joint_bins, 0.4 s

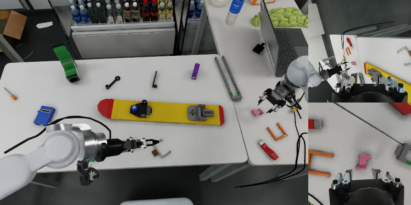R joints 32 41 -93 51 4 31 -64, 575 -478 43, 3 -1 -100, 84 55 2, 47. L joints 127 20 -85 -127 23 -23 13, 366 36 240, 24 -80 -55, 15 59 -79, 39. Camera 168 37 896, 47 -1 -88, -3 -100 0

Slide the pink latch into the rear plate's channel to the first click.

122 130 128 124 127 128 134 131 128 128 128 128 128 128 128 115
